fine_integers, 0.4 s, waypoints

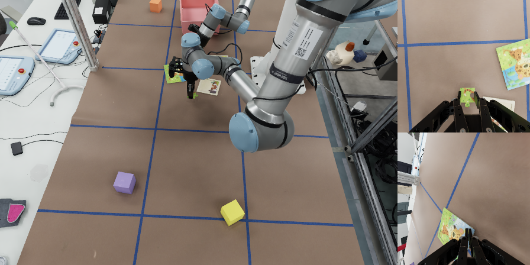R 474 -61 20, 49 31 -82, -69 -43 -58, 5. L 444 201 43, 0 0 -100, -5 -100 0, 39. Camera 397 1098 1017, 0 -57 -82, -100 -3 2
47390,-6138,1958,-22483,12507,-3986,543,44425,20135,4350,-31401,735,23,3859

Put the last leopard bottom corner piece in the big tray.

47280,-6324,1741,-22564,12534,-3985,542,54425,7690,3917,-31190,-3664,35,2846
